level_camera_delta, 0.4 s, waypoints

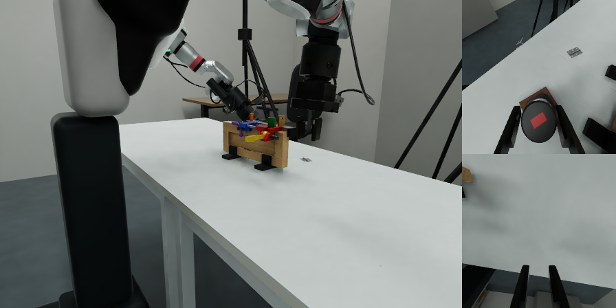R 187 157 812, 3 100 5, 70 2 -71, 30. L 126 241 1378, 80 57 -22, -27 1 -96, 49. Camera 328, 0 25 97, 100 0 0

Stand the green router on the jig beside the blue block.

R500500500500501500501 L500500499500500500476
